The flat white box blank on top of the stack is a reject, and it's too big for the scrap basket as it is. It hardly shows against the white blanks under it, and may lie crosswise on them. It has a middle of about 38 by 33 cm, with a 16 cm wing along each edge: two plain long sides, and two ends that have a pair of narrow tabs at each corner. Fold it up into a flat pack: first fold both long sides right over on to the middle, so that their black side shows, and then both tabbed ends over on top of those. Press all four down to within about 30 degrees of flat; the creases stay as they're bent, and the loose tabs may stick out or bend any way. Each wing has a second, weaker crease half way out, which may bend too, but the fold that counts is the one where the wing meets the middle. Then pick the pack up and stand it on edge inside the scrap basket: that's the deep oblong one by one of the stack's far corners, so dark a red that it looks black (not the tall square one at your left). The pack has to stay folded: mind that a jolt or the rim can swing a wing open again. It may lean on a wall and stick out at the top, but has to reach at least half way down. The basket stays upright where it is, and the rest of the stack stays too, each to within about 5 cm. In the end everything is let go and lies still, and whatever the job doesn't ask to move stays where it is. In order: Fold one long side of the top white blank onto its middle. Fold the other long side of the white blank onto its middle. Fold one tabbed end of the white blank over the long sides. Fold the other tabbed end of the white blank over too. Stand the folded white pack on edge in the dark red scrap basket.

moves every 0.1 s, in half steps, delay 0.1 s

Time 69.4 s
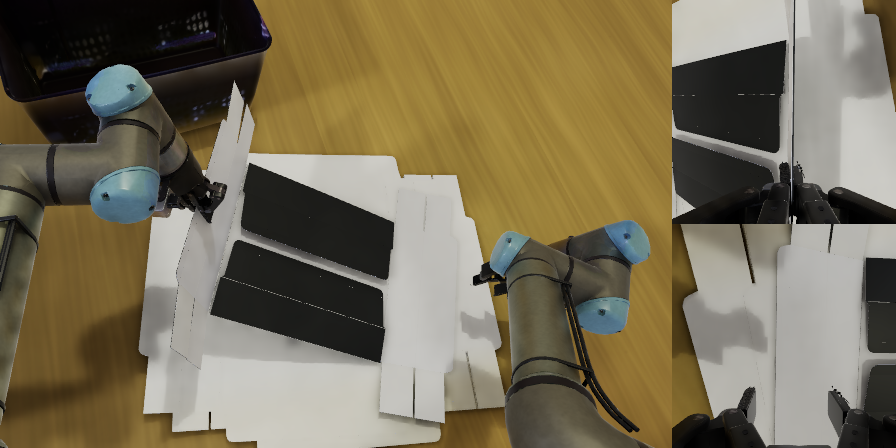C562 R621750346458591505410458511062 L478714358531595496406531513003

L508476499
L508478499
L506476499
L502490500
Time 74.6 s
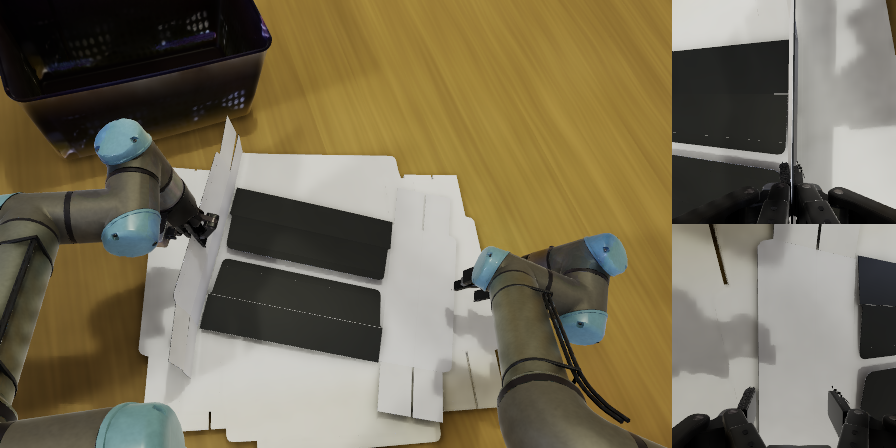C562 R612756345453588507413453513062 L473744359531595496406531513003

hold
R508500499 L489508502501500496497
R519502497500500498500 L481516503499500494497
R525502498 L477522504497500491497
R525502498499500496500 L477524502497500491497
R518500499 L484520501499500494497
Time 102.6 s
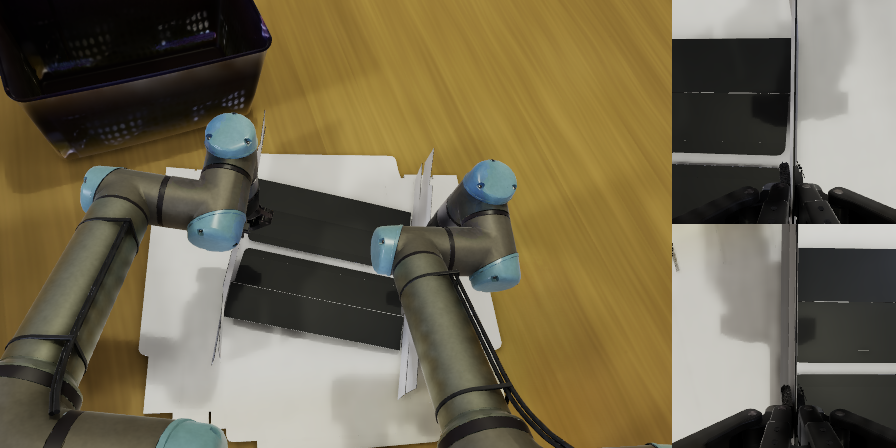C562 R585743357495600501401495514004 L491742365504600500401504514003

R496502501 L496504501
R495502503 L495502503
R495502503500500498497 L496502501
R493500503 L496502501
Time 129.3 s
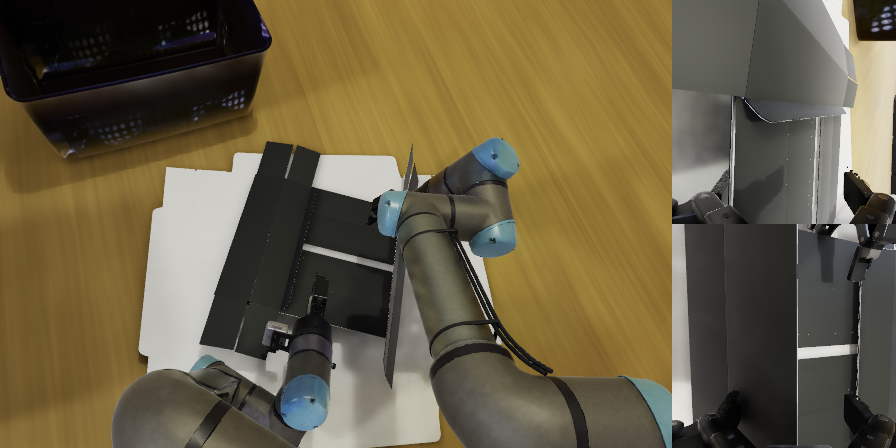C562 R565746371457590496412459524085 L533761342512557581508418557085

R483516505501502508500
R483516503
R482516501
R477518502
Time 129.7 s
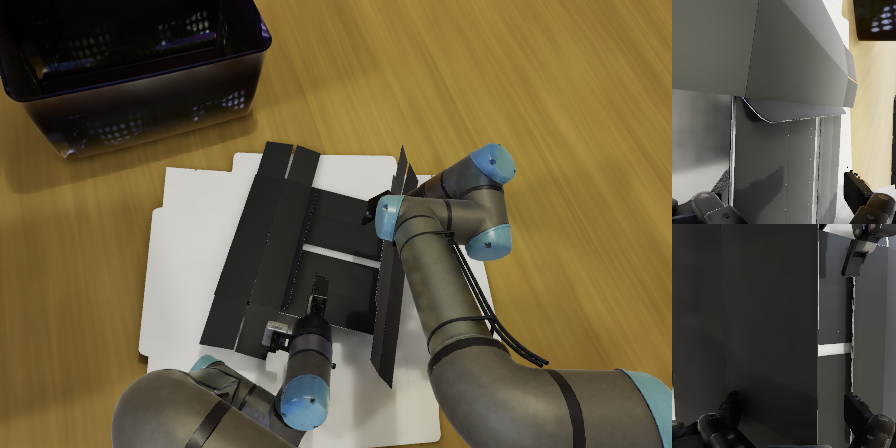C562 R562748372454589497414456525085 L533761342512557581508418557085

R486514500
R488512500
R488512500
R484516499
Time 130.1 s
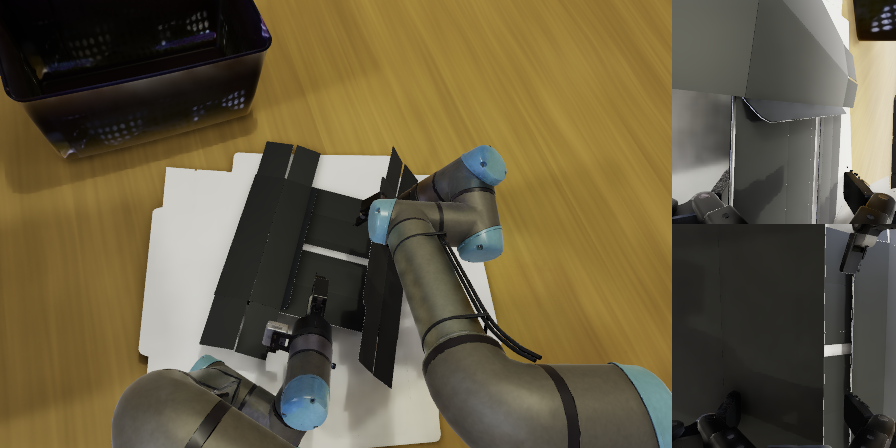C562 R559750372454589497414456525085 L533761342512557581508418557085

R486514500
R488512498
R490512498
R490512498
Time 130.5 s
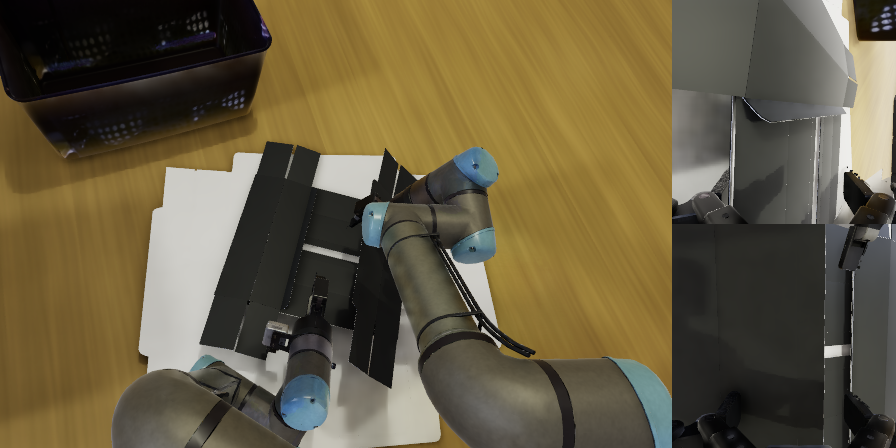C562 R557753372454589497414456525085 L533761342512557581508418557085

R490512500
R492510499
R494508499
R496506499
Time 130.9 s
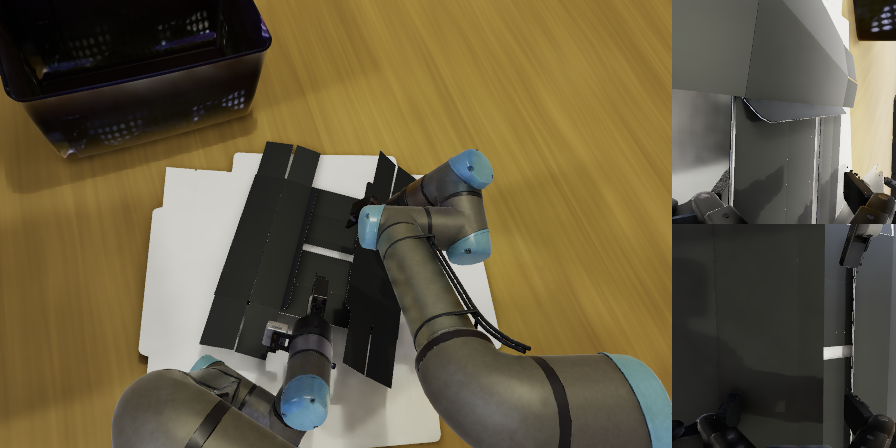C562 R555754372454589497414456525085 L533761342512557581508418557085

R496506499
R496508499
R494508497
R494508497
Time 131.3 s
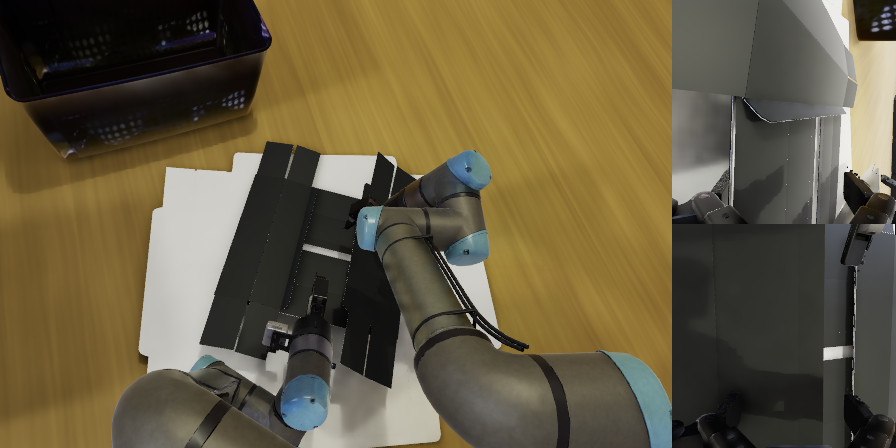C562 R555755372454589497414456525085 L533761342512557581508418557085

R496506497
R498504500
R496504499
R496506499
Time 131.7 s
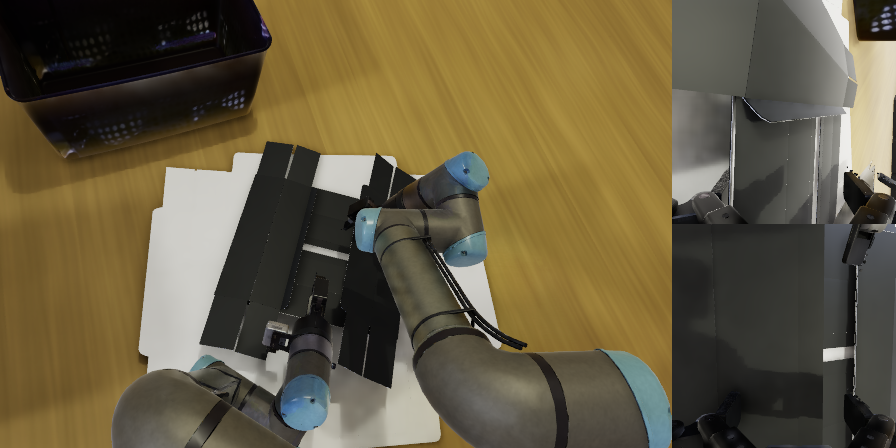C562 R554756372454589497414456525085 L533761342512557581508418557085

R496506499
R496506497
R496506499
R496506499
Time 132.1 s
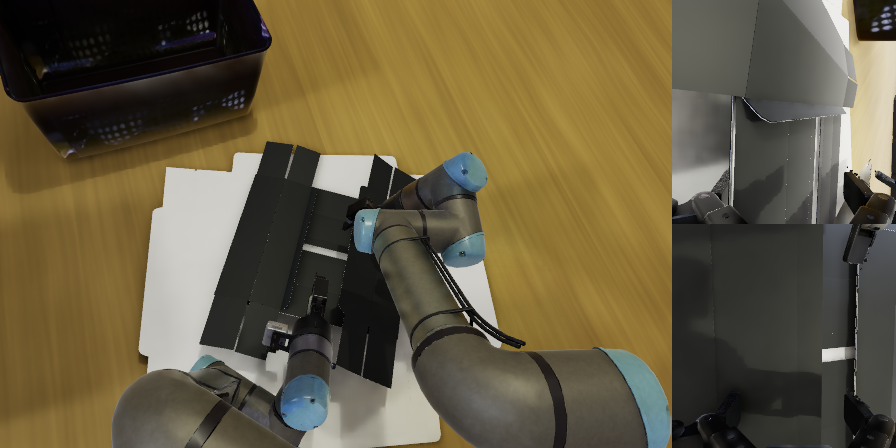C562 R554757372454589497414456525085 L533761342512557581508418557085

R496506499
R496504499
R498504498
hold
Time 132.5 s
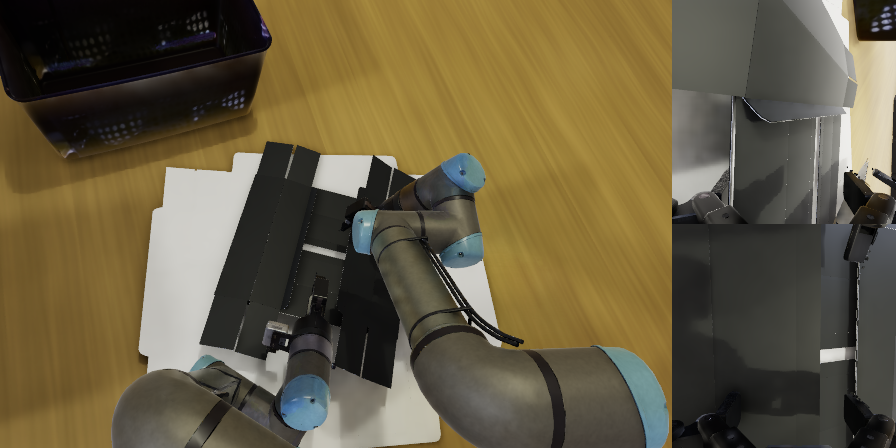C562 R553758372454589497414456525085 L533761342512557581508418557085

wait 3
R494508501502500502500
R491514503
R481514505
R473508506
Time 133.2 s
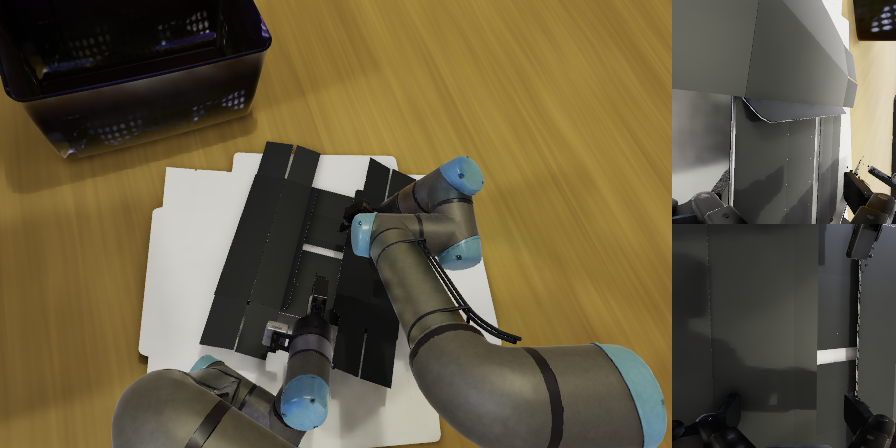C562 R552760373453588498414455524085 L533761342512557581508418557085

R466504506
R477502504
R477502504
R475502506
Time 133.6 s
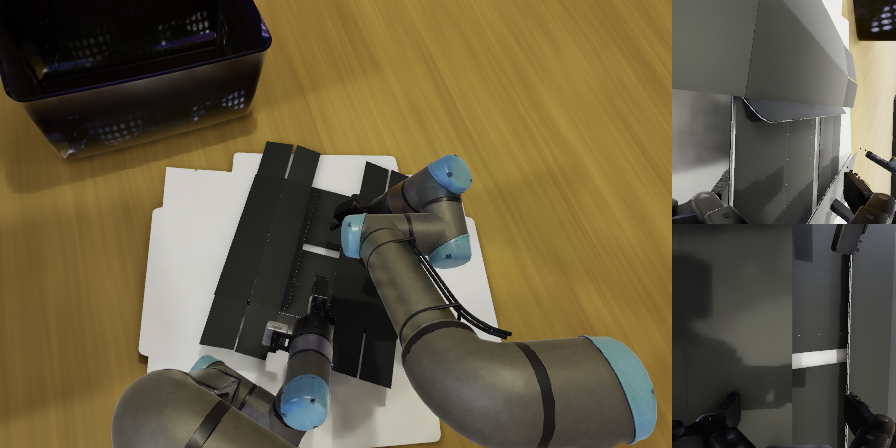C562 R547760373453588498414455524085 L533761342512557581508418557085

R466504506
R477502506
R477500506
R474500508
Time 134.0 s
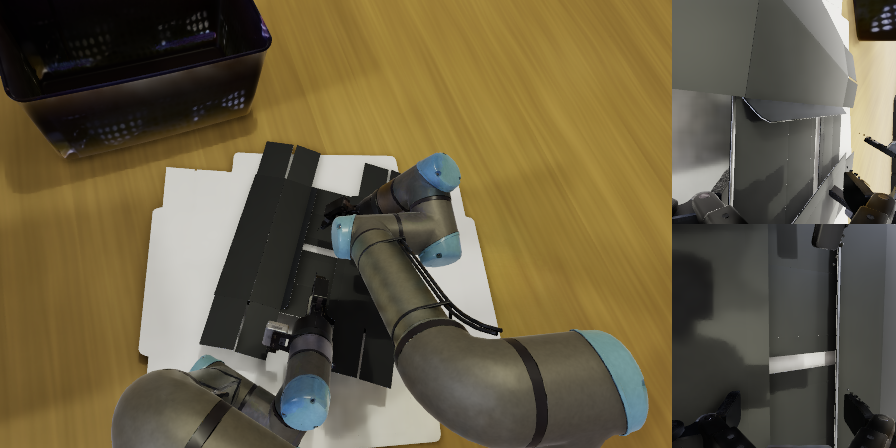C562 R542761374453588498414455524085 L533761342512557581508418557085

R477500506
R491492507
R501482506
R508454512
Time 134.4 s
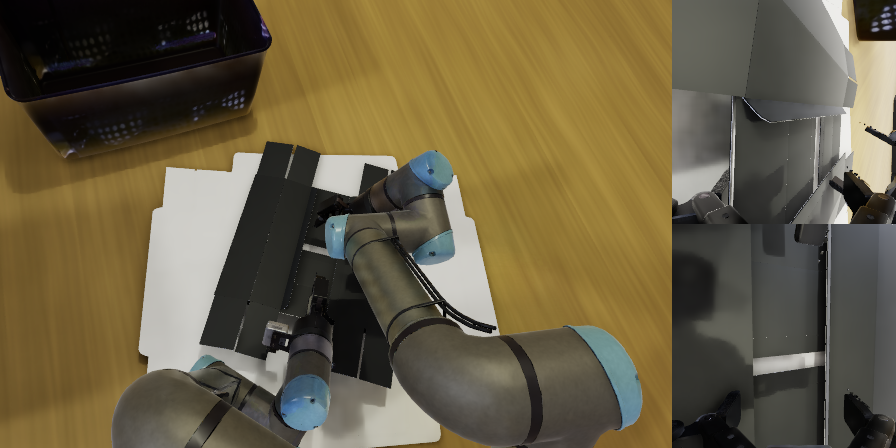C562 R539760375453588497414455524085 L533761342512557581508418557085

R514432515
R539420511
R560422504
R588422497500500498500
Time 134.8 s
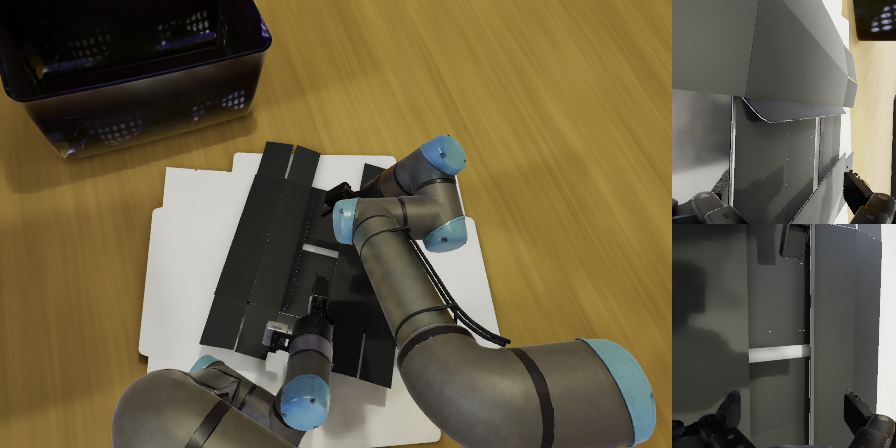C562 R543750376453588497414455524085 L533761342512557581508418557085

R599422492
R610424488501498496500
R609426490501498496500
R570452494
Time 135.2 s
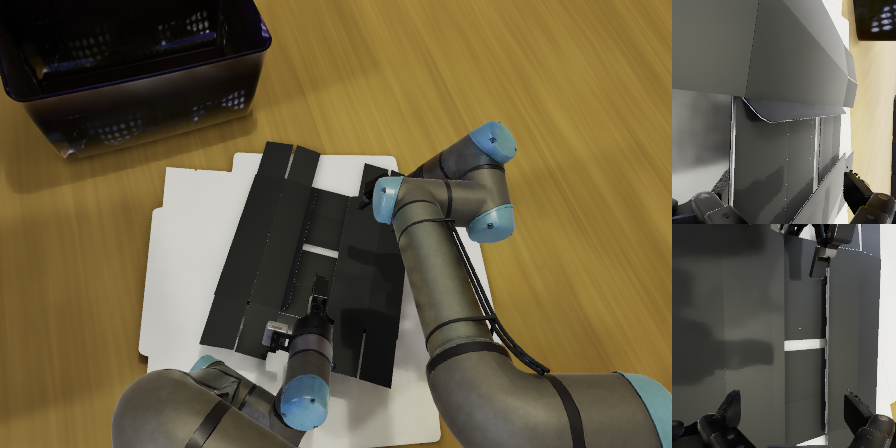C562 R564735375455589496413457524085 L533761342512557581508418557085

R529478499
R500496500
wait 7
R511494496502500502500
R519490493503502505500
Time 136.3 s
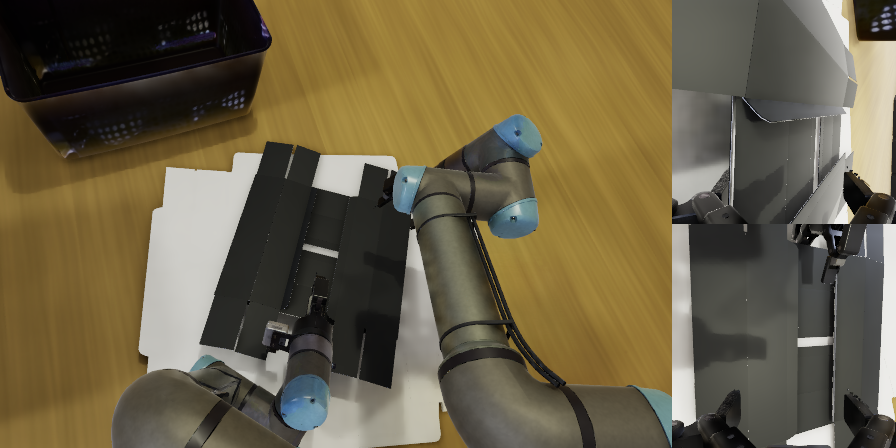C562 R568732374455589497413457524085 L533761342512557581508418557085

R528486489505502509500
R528486489505502509500
R528486489505500509500
R528486489505500507500
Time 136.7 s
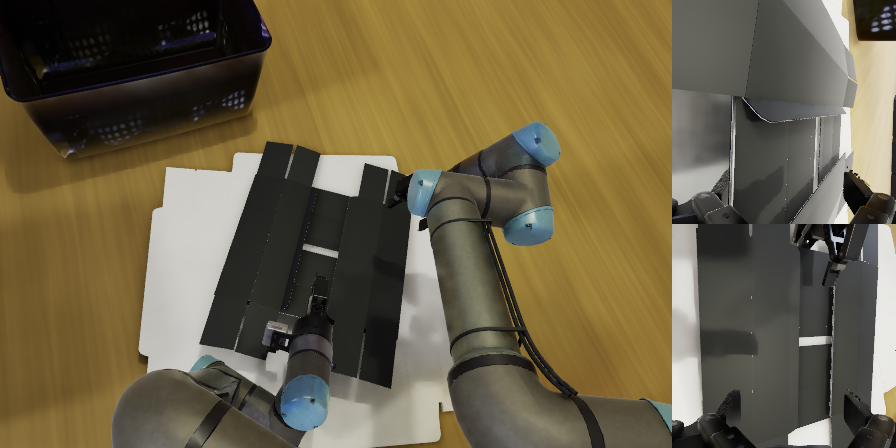C562 R573729373450587500415452523085 L533761342512557581508418557085

R528488489505500509500
R524490490503500507500
R524490490503500509500
R524488490503500507500
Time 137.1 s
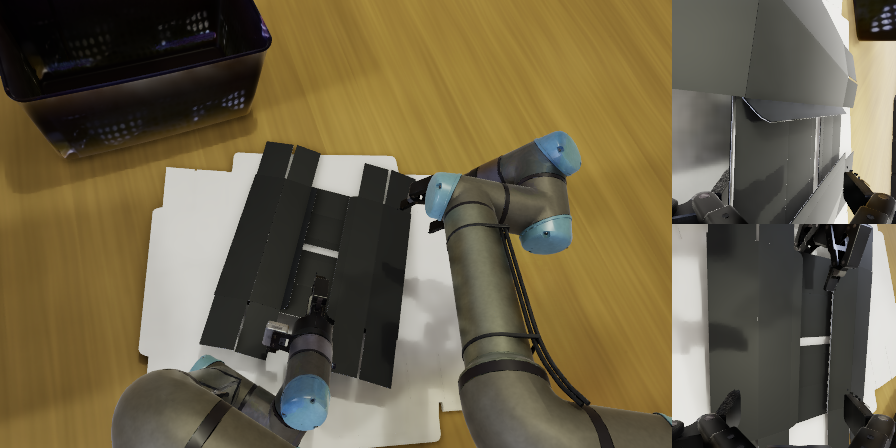C562 R577727371447585502418448522085 L533761342512557581508418557085

R528484489505502509500 L500498500
R526484490505502507500
R528486489505500509500 L500496500
R528486489505500509500
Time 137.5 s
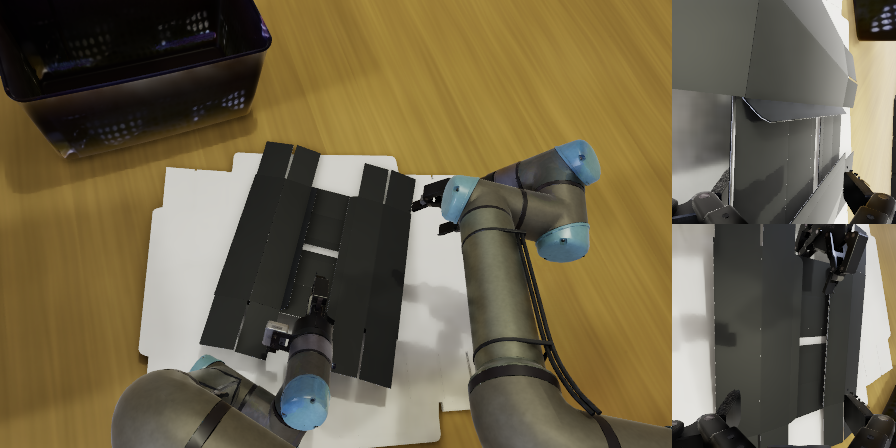C562 R582724369442582505421443521085 L533761342512557581508418557085

R528486489505500509500 L500496502
R524488492503502507500
R524488490503500507500 L500494502
R526486492505500507500 L502490502
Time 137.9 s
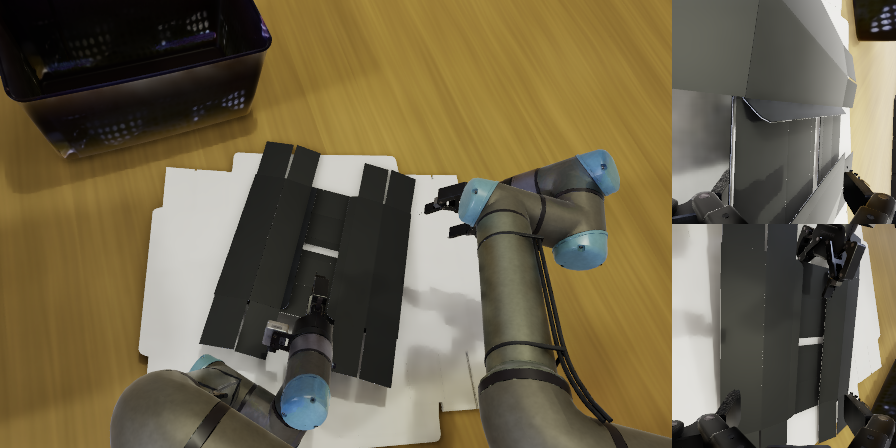C562 R586722367439579507424439520085 L533760342512557581508418557085

R528486491505500509500 L502486502500502500500
R528486491505502509500 L502486502
R528484489505502509500 L502486502500504500500
R528488491505500509500 L500488500
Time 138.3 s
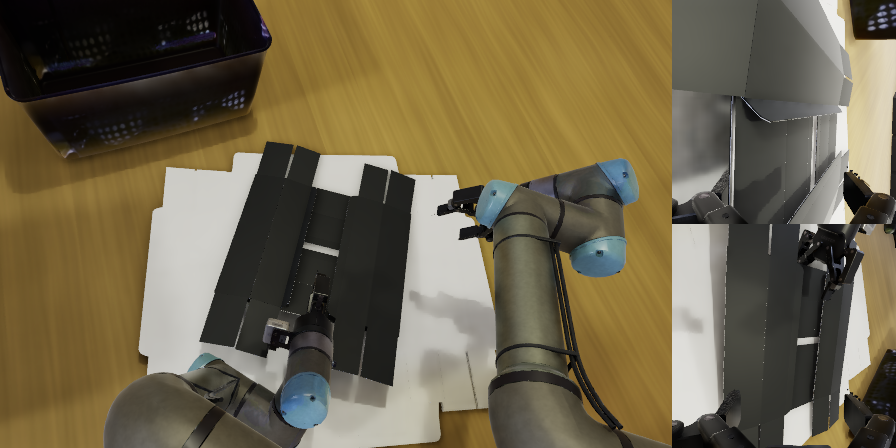C562 R591719365435575509427434518085 L533758343513557581508418557085

R528486489505500509500 L500488502500504500500
R526488492503500507500 L500490500
R524490492503500507500 L502488502500504500494
R526488492505500507500 L502486502500502500494
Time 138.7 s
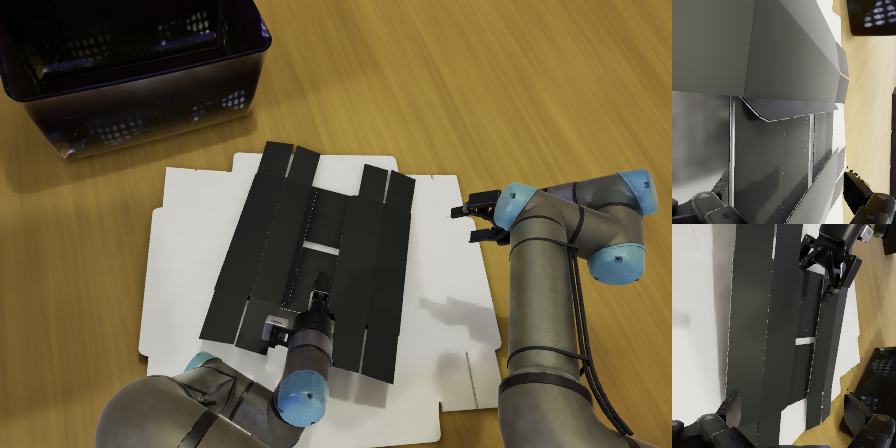C562 R595716363431572511430431517085 L533756343514557581510418557085

R528488491505502509500 L502484502500504500495
R530488491505502509500 L500484502
R528488491503500509500 L499482504
R528488491505500509500 L499484504500502500500
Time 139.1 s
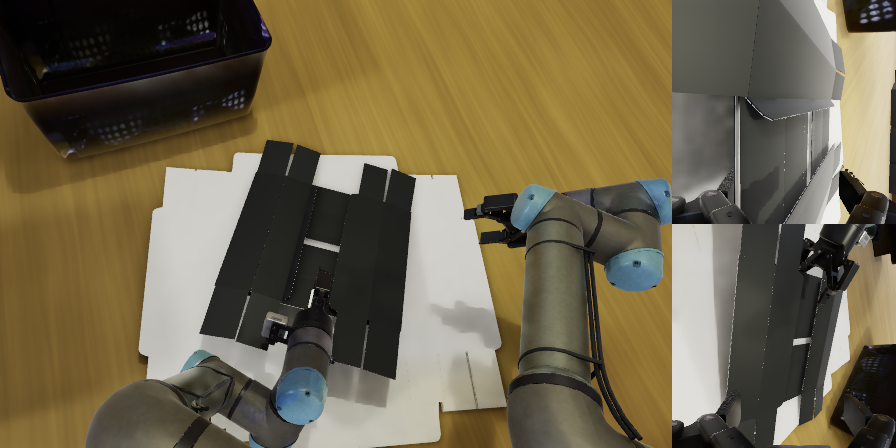C562 R601714362427567514434426515085 L533753343516557580511418556079

R528488491505500509500 L501484504
R526490492505502507500 L502486502
R515496494 L501480504500502500492
R506500499 L501472508500502500492
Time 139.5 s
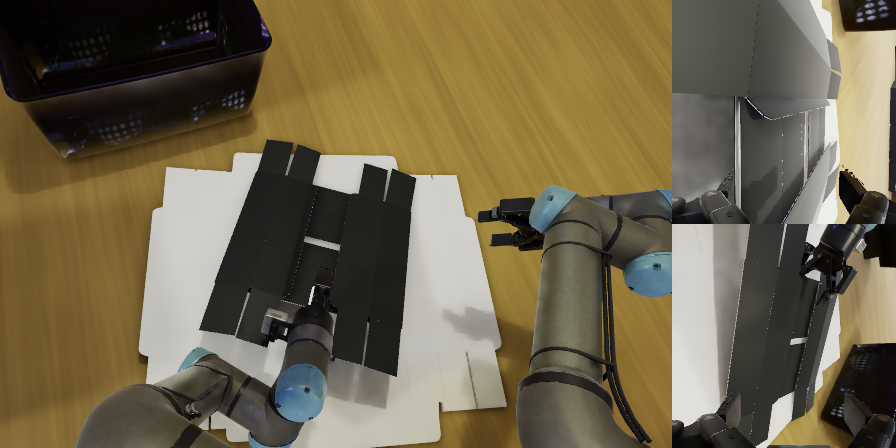C562 R605711360425564516437423513085 L534751344516558580511418556079

L500466510500502500493
L500466510
L501474508
L501474508500500500491
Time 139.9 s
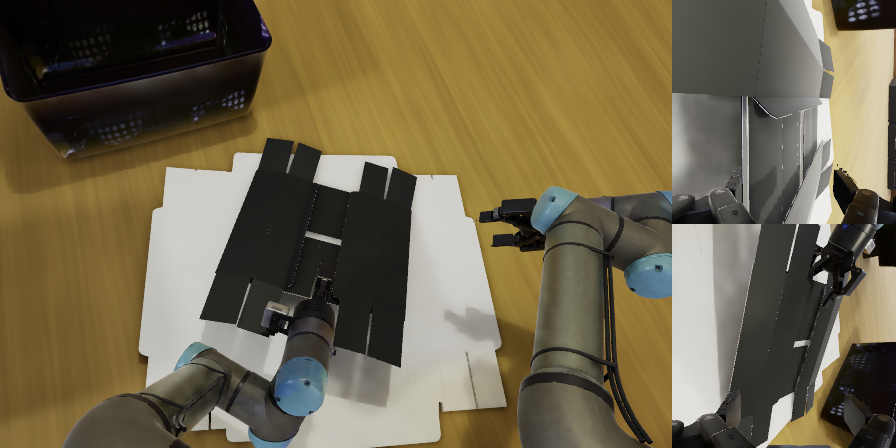C562 R605711360425564516437423513085 L534745345517558580512418556072

L500474510500500500491
L500468512502500500491
L500472512
L499478508
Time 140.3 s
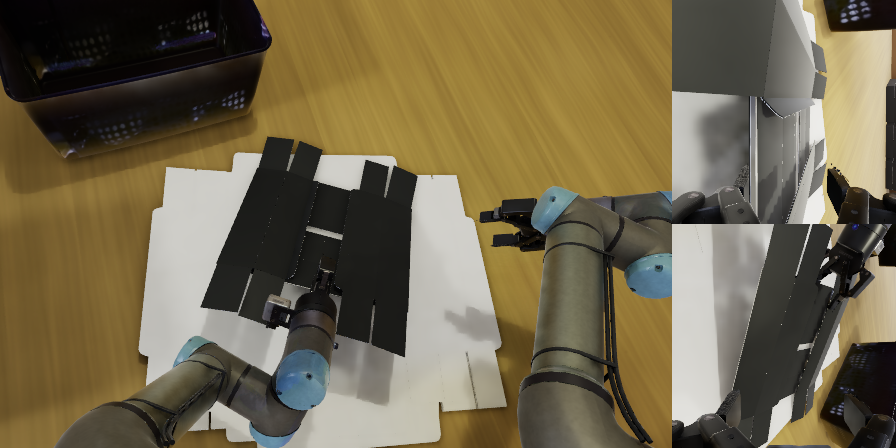C562 R605712360425564516437423513085 L534741347517557580512418556062

L498480510500500500490
L498482510500500500490
L500480510500500500490
L501482508
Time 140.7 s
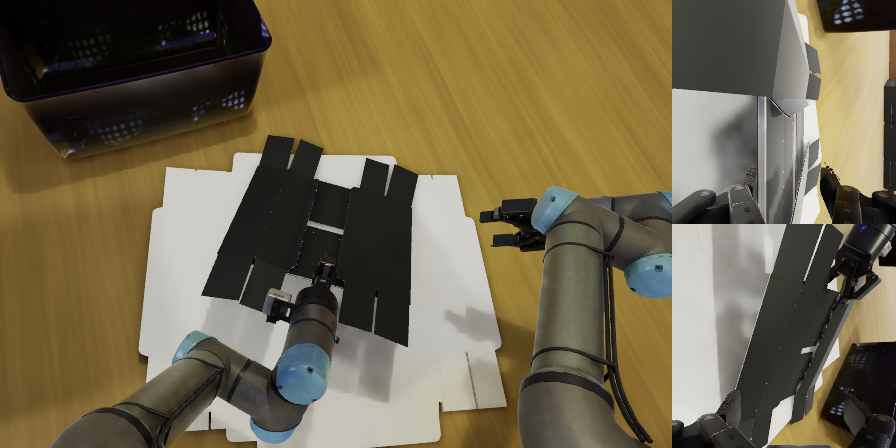C562 R605712360425564516437423513085 L533738349517557580512418556052

L501482508
L501484508
L499488506
L499490506500500500489
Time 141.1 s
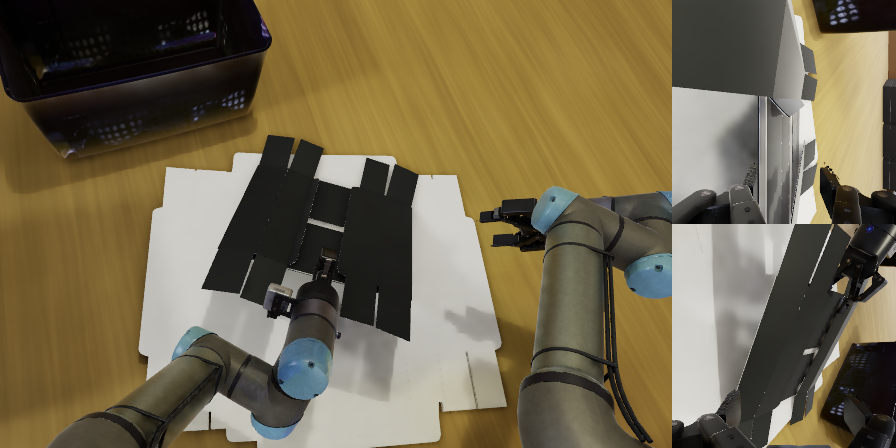C562 R605712360425564516437423513085 L534735350517558580512418556052

L499490506500500500489
L501488506500500500490
L501490506
L501490506
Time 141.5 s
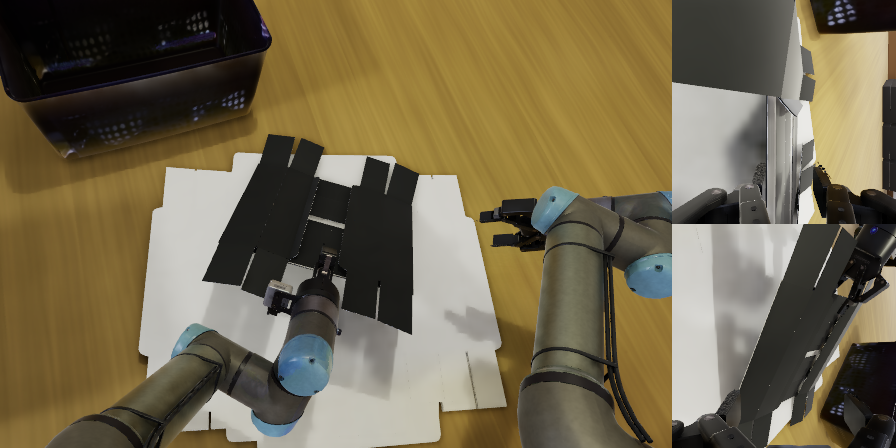C562 R605712360425564516437423513085 L533734351517558580512418556040

L501492506
L501490504
L499492504
L499492504
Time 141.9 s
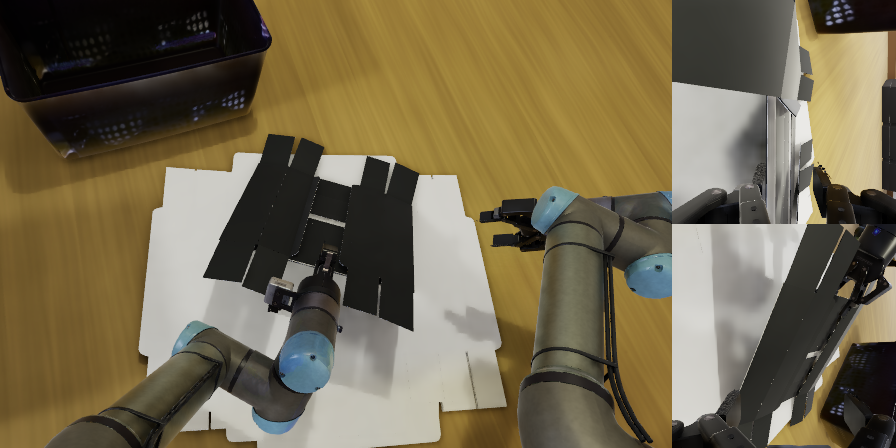C562 R605712360425564516437423513085 L534733351517558580512418556040

L499494504
L501494504500500500486
L499494504500500500486
L499492504500500498488
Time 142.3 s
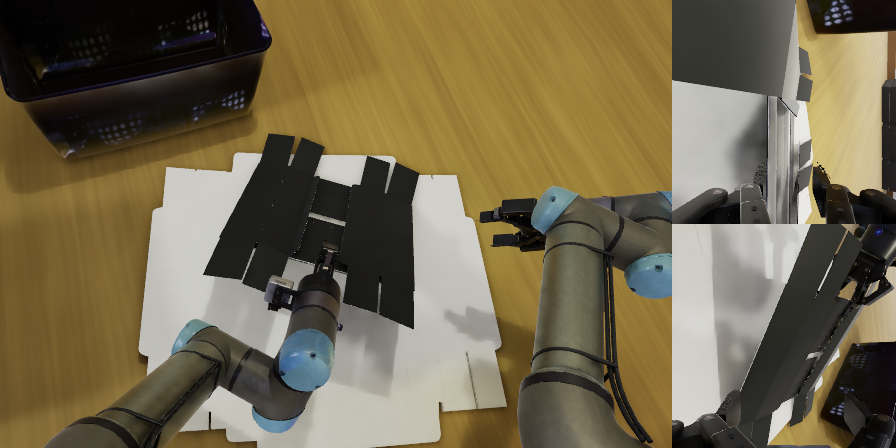C562 R605712360425564516437423513085 L534732352517558580512418557027

L499492504
L501494504
L500498502500500500485
L500500500500500500485
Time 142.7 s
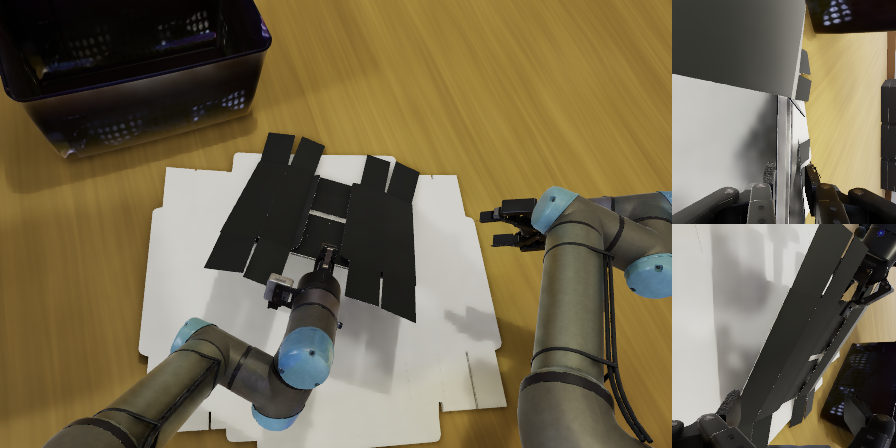C562 R605712360425564516437423513085 L534731352517558580512418556026

L498504498500500500486
hold
L500502498500500500494
L500502500500500500494
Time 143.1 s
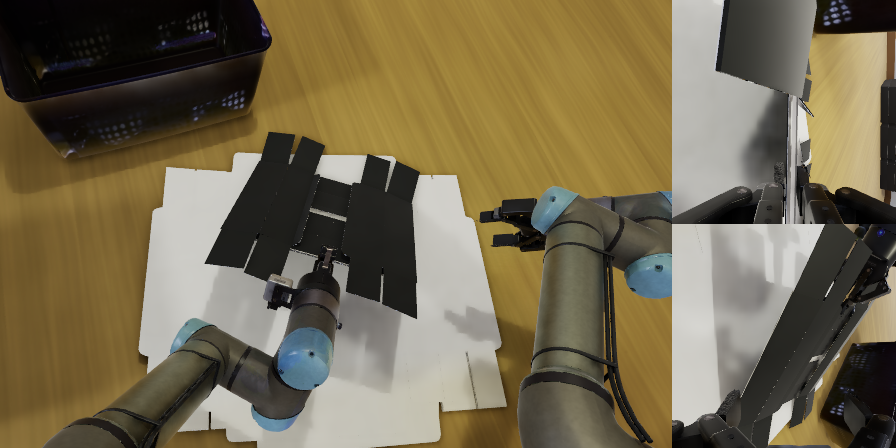C562 R605712360425564516437423513085 L533731352517557580511418556011

L500502500500500500489
L500502500500500500492
L500504500500500500492
L500504500500500500492
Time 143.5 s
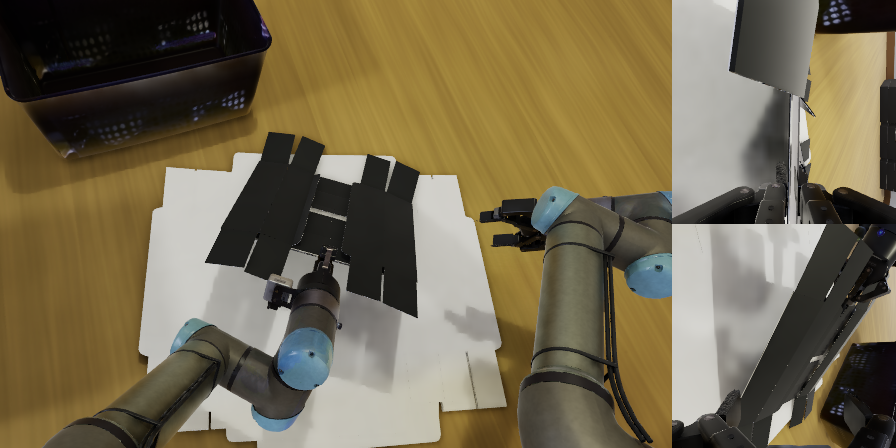C562 R605712360425564516437423513085 L533731352517557580511418556009

hold
hold
hold
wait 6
L503472517489500502492
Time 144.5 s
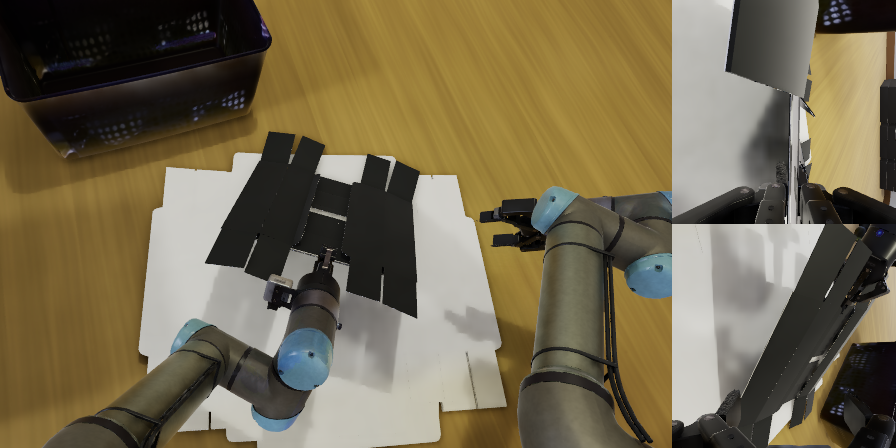C562 R605712360425564516437423513085 L533732352517557580511418556009

L508444536479500505492
L510418550473500506491
L511420553475500506491
L512426559475500506491
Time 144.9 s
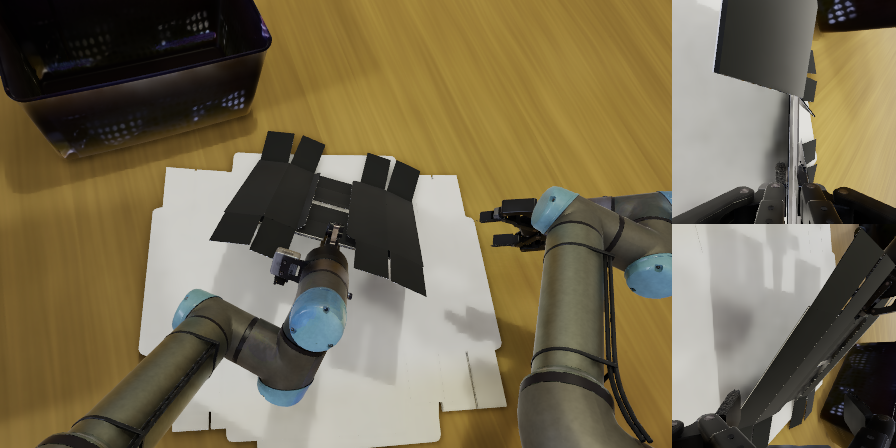C562 R605712360425564516437423513085 L535723358515568571514427567009

L514430563473500506492
L513434569471500505492
L515440569471500505492
L515448569473500506492
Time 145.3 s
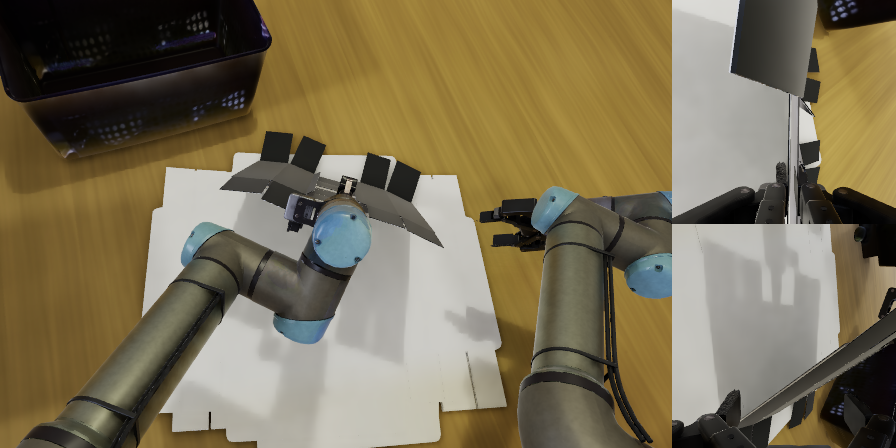C562 R605712360425564516437423513085 L537710371512583555517443581009

L513452565475500506492
L507470540485500504514
L503484517496500501505
L500496500500500498505
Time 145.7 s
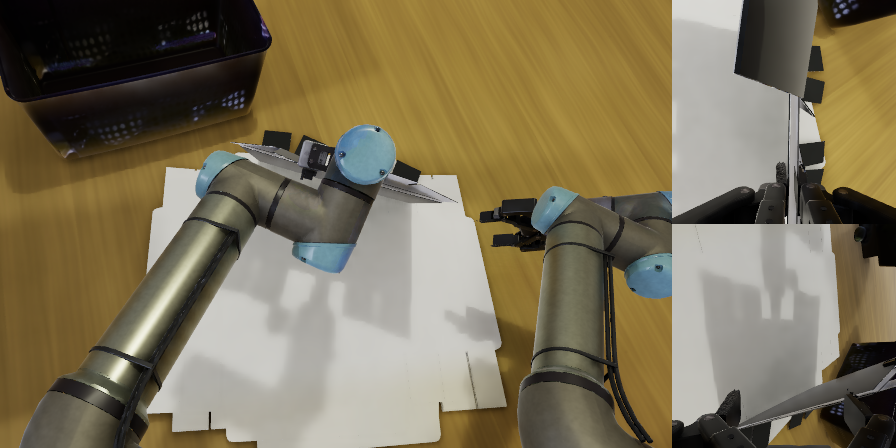C562 R605712360425564516437423513085 L539705379509589545519454587019

L502492502502500498494
L502492502
L500492502
L500494500
